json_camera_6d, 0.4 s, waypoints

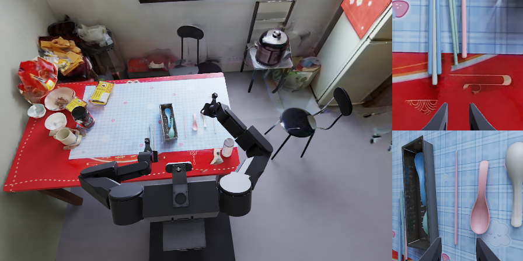R 47 -112 1318, -54 5 84, 82 22 52, 29. L -267 156 1279, -3 9 100, 100 -8 4, 18. Camera 1259, -1 -50 -87
{"right": {"position": [0.047, -0.112, 1.318], "rotation": [0.163, -0.973, 0.163, 0.824, 0.225, 0.520], "gripper": 0.029}, "left": {"position": [-0.267, 0.156, 1.279], "rotation": [-0.087, -0.993, 0.086, 0.996, -0.084, 0.037], "gripper": 0.018}}

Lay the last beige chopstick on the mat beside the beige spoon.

{"right": {"position": [0.050, -0.113, 1.319], "rotation": [0.163, -0.973, 0.162, 0.826, 0.224, 0.518], "gripper": 0.028}, "left": {"position": [-0.293, 0.175, 1.295], "rotation": [-0.100, -0.991, 0.085, 0.995, -0.098, 0.037], "gripper": 0.019}}
